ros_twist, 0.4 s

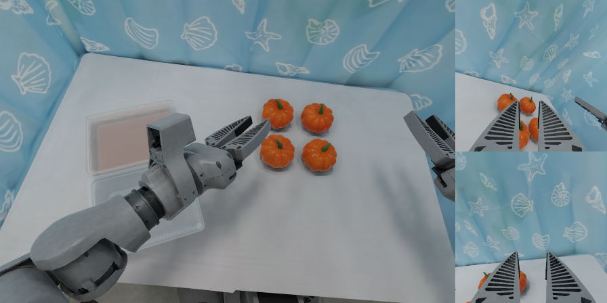R 424 -302 203, 98 -1 -18, -6 -97 -25, 54. L 461 31 184, 59 -78 -22, -57 -59 57, 37. Camera 236 147 560, 41 -13 -90, -14 -99 7

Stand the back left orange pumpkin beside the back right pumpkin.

right_twist: {linear: {x: 0.000, y: 0.000, z: 0.000}, angular: {x: 0.00, y: 0.00, z: 0.00}}
right_gripper: {position: 0.054}
left_twist: {linear: {x: -0.002, y: 0.002, z: 0.001}, angular: {x: 0.00, y: 0.00, z: 0.00}}
left_gripper: {position: 0.039}
